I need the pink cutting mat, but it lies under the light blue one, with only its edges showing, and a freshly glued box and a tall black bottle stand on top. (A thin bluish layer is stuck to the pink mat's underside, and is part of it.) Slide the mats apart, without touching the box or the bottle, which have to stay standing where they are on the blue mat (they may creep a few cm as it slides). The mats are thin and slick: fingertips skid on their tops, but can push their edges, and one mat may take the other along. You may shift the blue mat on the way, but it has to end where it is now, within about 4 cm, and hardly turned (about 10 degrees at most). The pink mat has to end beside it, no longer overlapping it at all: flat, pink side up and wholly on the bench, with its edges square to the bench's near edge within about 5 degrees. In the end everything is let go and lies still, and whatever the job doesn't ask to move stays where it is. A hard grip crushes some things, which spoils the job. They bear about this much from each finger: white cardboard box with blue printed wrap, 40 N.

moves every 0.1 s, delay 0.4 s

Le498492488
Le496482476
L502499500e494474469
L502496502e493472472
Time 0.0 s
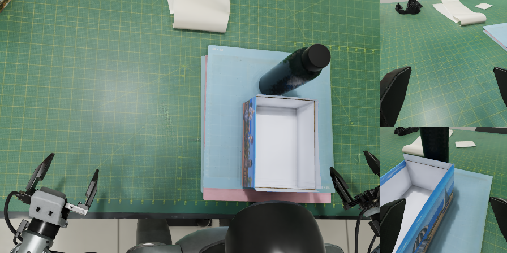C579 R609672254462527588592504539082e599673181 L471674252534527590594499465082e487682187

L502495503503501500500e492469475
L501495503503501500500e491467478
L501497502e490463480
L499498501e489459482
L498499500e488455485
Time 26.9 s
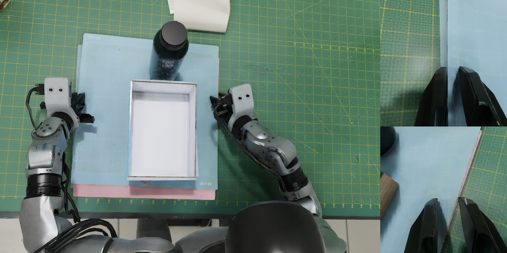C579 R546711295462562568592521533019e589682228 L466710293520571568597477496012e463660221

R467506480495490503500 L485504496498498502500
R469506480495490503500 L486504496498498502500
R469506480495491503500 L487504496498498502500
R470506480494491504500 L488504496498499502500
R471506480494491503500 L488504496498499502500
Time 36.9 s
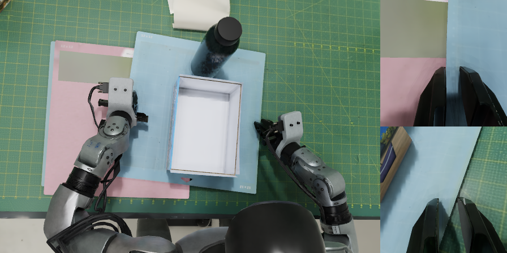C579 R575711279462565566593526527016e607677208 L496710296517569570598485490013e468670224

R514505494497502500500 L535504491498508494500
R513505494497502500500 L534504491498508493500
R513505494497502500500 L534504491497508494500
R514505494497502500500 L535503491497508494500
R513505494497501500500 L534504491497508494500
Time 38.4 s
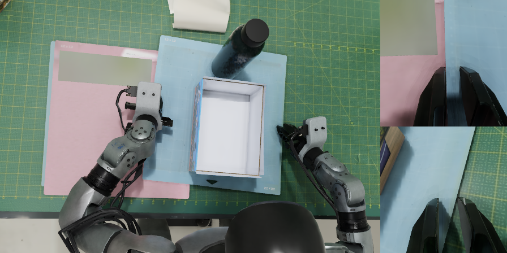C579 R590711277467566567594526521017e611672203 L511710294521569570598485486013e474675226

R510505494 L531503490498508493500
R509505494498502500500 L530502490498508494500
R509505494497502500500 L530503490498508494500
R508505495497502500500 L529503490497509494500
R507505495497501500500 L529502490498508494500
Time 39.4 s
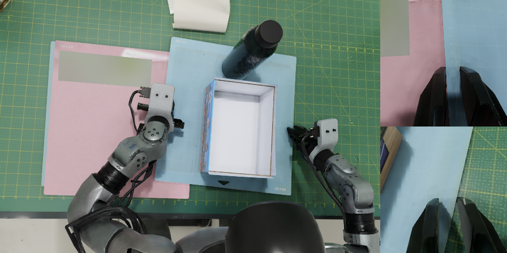C579 R597711276469567567595526518017e613670202 L517710293523568569597485483013e477677228

R508505494497502500500 L529502489498508494500
R508505494 L529502490497508494500
R507505494 L528502490497508494500
R505505494 L526502490497508494500
R502505495 L524502490498508493500
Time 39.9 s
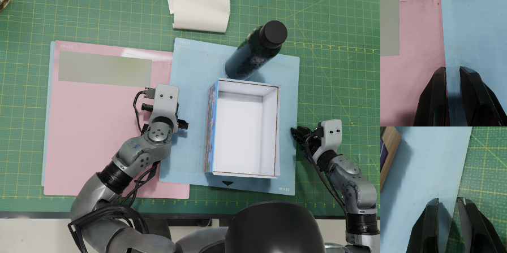C579 R599711275470567567595526517017e613669202 L520710293523568569597485482013e478678229

R502505495 L523502490498508493500
R502505494 L523502490498508494500
R502505494 L523502490497508494500
R502505495 L523502490497508494500
R502505495 L523502490497508494500
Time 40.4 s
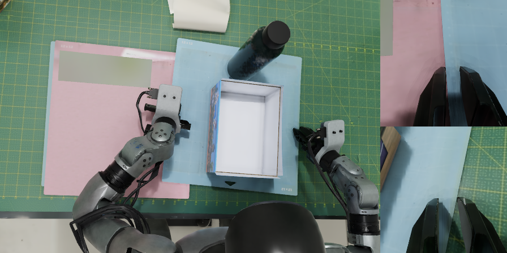C579 R600711275470567567595526517017e614669201 L521710293524568569597485482013e479678229

R502505494 L523502490497508494500
R504505492 L526502491497508494500
R506505490 L529502491497508493500
R507504491 L530502492497508493500
R506504491 L529502492498507494500
R505504491 L529502492498507494500
R505504491498501500500 L528502492498507494500
R504504491 L528502492498508494500
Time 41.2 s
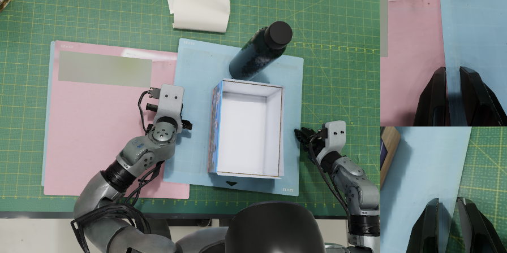C579 R602711275470568568595525516017e614669201 L523710293525568569597484481014e479679230

R503503491 L527502492498508494500
R503503491 L527502492498508495500
R503503490 L527502492498507495500
R503503490 L527502492497507495500
R502503492 L525502492497507494500
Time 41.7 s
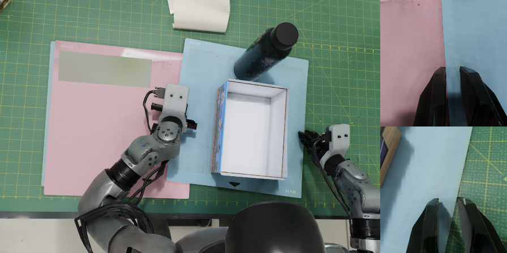C579 R604711273472568568596525515017e614668199 L525710293525568569597484480014e481679231

R501503492 L525502492497507494500
R502504492498500502500 L525502492498507494500
R503503491 L527502492498507494500
R503503491497500502500 L527502492498508495500
R503503491 L526502492498508495500
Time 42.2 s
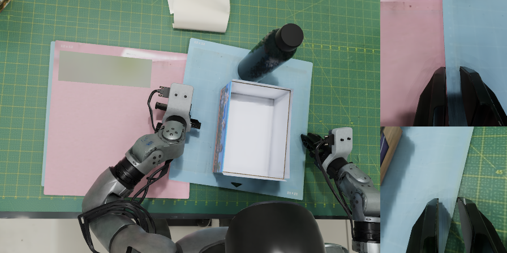C579 R606711271472568568596524515017e614667197 L528710294525568569597484480014e483680232

R501503493 L524502491497508495500
R500503494 L522502491497507495500
R499503494 L522502490497507494500
R499503495 L522502490497507494500
R499503495 L522502490497507494500
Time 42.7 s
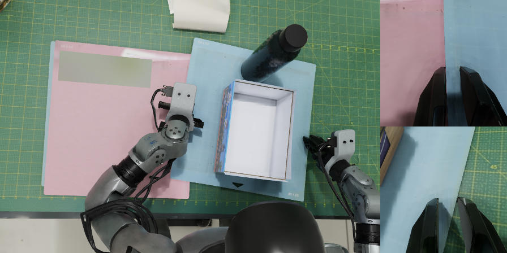C579 R607711270472568568596525515017e615666196 L529710294526568569597484479014e484680233

R499503495 L521502490497507494500
R499503495 L521502490497507494500
R499503495 L521502490497507494500
R504504494 L526502491498507494500
R508505494498501501500 L530502491498507494500
R512505494 L533503491498507495500
R514505495 L535503490497508495500
R516505494 L537503489497508494500
R516504494498502499500 L537503489497509494500
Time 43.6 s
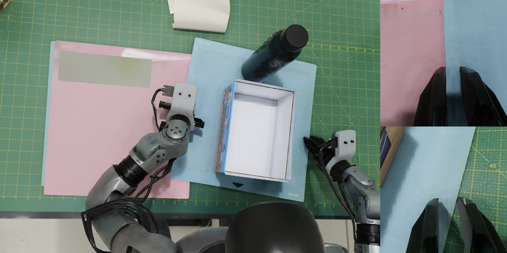C579 R608711270471568568595526515017e615666196 L530710294526568569597484479014e485680233

R516504495498503499500 L537503487497509494500
R515504496497502499500 L535503486497509495500
R513504497498502499500 L532503486497509495500
R513505497497502499500 L531503485497509495500
R511505498498502499500 L529503485497508495500
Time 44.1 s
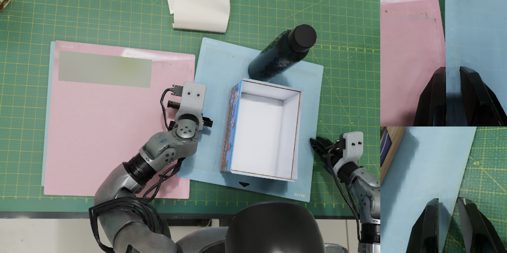C579 R612711269471567568595527515017e616665196 L535710295525567569597485480014e489681234

R512506498497502499500 L530503485497508495500
R511506498498502499500 L529502485497509495500
R510506498498502499500 L529502485497509495500
R509505498498502498500 L528502484497509495500
R510506498497502498500 L528502484497509495500
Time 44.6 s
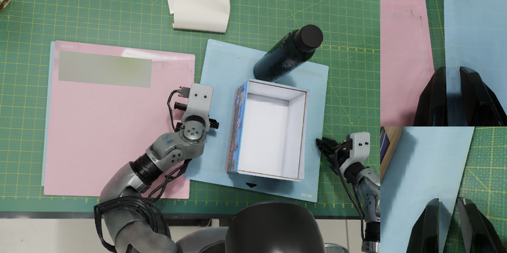C579 R616711269471568568595527514017e616664197 L538711294525568569597484480014e491682235

R509505498497502499500 L527502484497509495500
R509505498498502499500 L528502484497508495500
R507505498 L526501486498508495500
R508505498 L526501486498508495500
R508505498498501499500 L527502485498508494500
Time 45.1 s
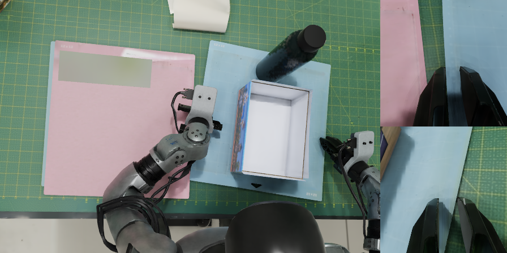C579 R619711269471568568595527513016e617664199 L540711293526568569597484479014e492683235

R509505499498501498500 L528502485497508494500
R509505499498502498500 L527502485497508495500
R509506499498502498500 L527502485497509495500
R508505498 L526502485497509495500
R506505497 L525502486497508495500
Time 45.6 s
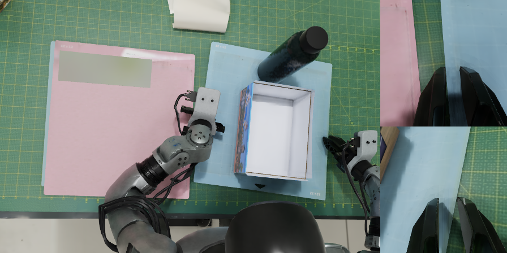C579 R621711270471568568595528513016e617663200 L542711292526568569597485479014e493683235

R504505497 L523502486497508495500
R504505497 L523502487497508495500
R504505496 L523502487497508495500
R504505496 L523502487497508495500
R503505497 L523502487497508495500
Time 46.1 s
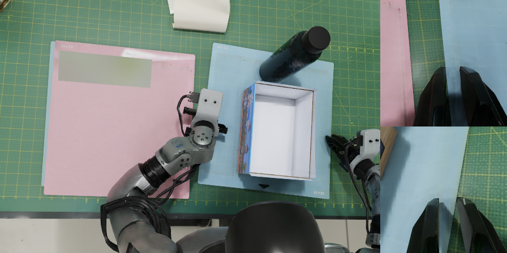C579 R622711271472568568595527512016e617663201 L543711291526568569596484479014e494684234

R503505497 L523502487497508495500
R503505496 L523502487497508495500
R503504497498501499513 L517500489497508495516
R503502497498501499513 L512499492497508495516
R504500498498502499508 L505498494497507496510
R505499497497502498500 L496497499498504498500
R505499498498502498500 L495497501499503498500
R511476499499502498500 L491475501
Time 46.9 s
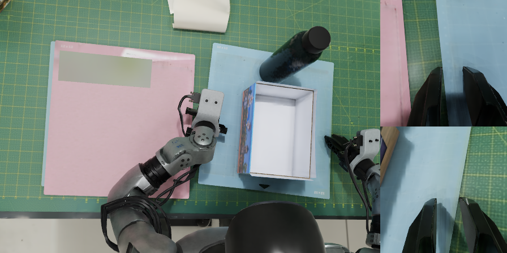C579 R622711271471568568595528513024e617663201 L545711291529568568596483477024e494684235

R516454501 L487453501
R520435503 L486433501
R519425511506500500500 L489425502503501496500
R513448509505500500500 L493450500502501497500
R507471508505501500500 L499473500501501497500
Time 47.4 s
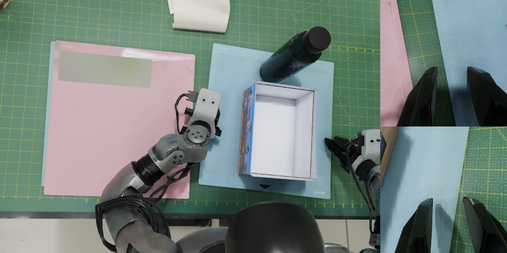C579 R623709268473572564596528510028e618660201 L542708289533571562594482471029e491682236

R503488506504501500500 L503490500501500497500
R504490506504501499500 L502491503502499497500e504501502
R504491505504500499500 L502491504502499497500
R504491506504500498500 L503492504502499498500
R503493505503500498500 L501494503
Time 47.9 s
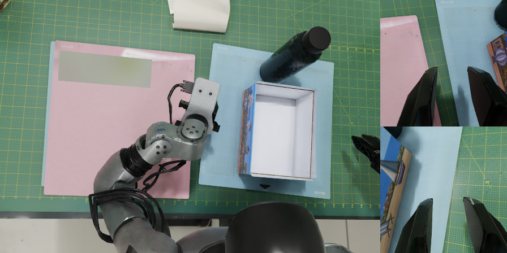C579 R628691268472572564595528509028e622650201 L538690289534571562594482470029e488676241

R502496503 L501496502
R501498502 L501498501
hold
hold
hold
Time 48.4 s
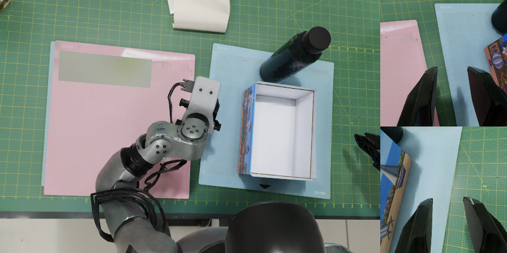C579 R629689269473571566596527510028e622650201 L538688290534569563594481471029e489676242

hold
hold
hold
hold
hold
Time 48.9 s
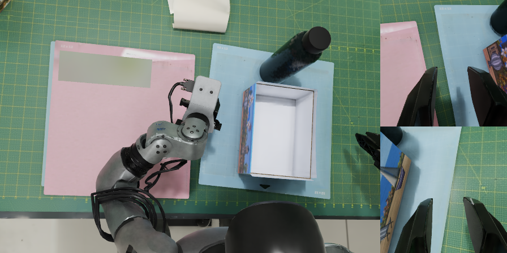C579 R629689270474570566596527510028e622650201 L538688290535569564594480471029e489676242

hold
hold
hold
hold
hold
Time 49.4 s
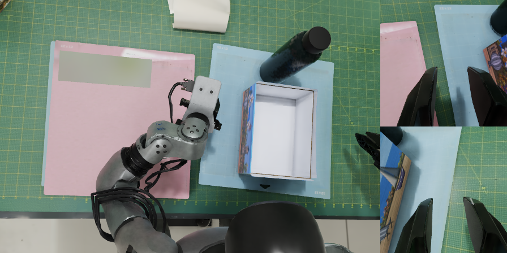C579 R629689270474570566596526510028e622650201 L538688290535569564594480471029e489676242

hold
hold
